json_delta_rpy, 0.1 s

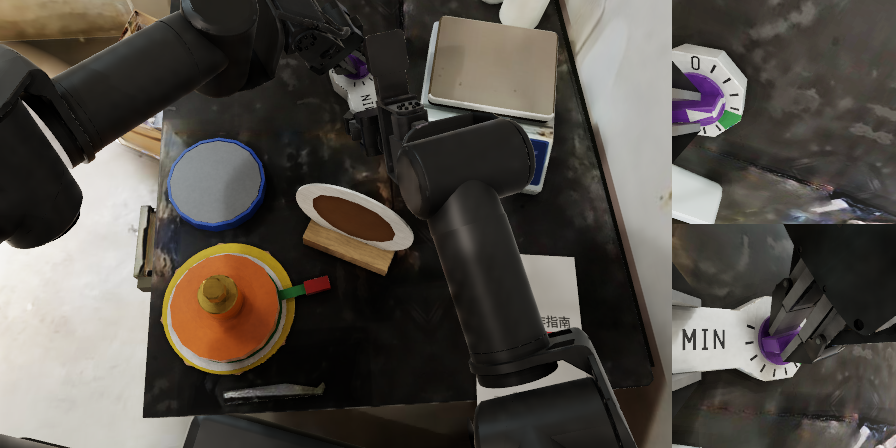R 596 5 22, 60 33 -73, 49 -87 1, 48. L 666 49 55, 43 -31 -85, 54 -66 52, 18. Camera 155 -53 719, 35 9 -93, 25 -97 0

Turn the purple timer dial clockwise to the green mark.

{"right": {"position": {"x": -1.2, "y": 1.7, "z": -0.1}, "rotation": {"roll": 0.1, "pitch": 0.1, "yaw": 0.2}, "grip": 0.04}, "left": {"position": {"x": 0.6, "y": 0.2, "z": 0.0}, "rotation": {"roll": 2.7, "pitch": -2.0, "yaw": -5.1}, "grip": 0.04}}
